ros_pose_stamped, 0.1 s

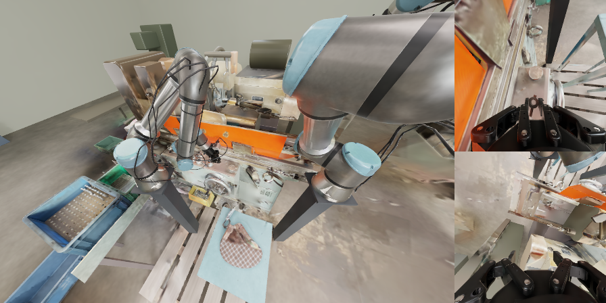R 373 -500 733, 47 -1 -88, 0 100 -1, 88. L 258 136 184, 10 -36 -93, -97 16 -17, 26. Camera -337 0 881, 70 8 -71, 7 -100 -4
right_pose: {position: {x: 0.3730, y: -0.4999, z: 0.7331}, orientation: {x: -0.002, y: 0.970, z: -0.004, w: 0.244}}
right_gripper: {position: 0.0876}
left_pose: {position: {x: 0.2582, y: 0.1362, z: 0.1839}, orientation: {x: 0.624, y: -0.758, z: 0.173, w: 0.075}}
left_gripper: {position: 0.0259}

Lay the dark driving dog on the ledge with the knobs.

left_pose: {position: {x: 0.2666, y: 0.1341, z: 0.1237}, orientation: {x: 0.627, y: -0.756, z: 0.171, w: 0.077}}
left_gripper: {position: 0.0000}
